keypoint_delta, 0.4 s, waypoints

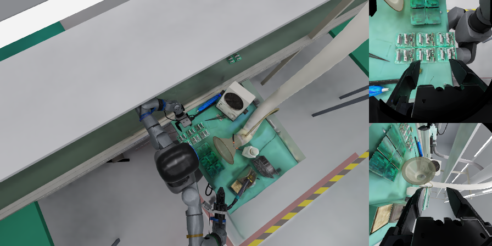R 180 881 -142, 13 12 98, -6 -99 13, 47. L 8 1011 190, 33 75 -57, -85 -3 -53, 60. Camera 1073, 0 98 21, 100 0 0

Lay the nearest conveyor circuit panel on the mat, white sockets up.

R500499501501507497501498500 L503480517514498503505493500
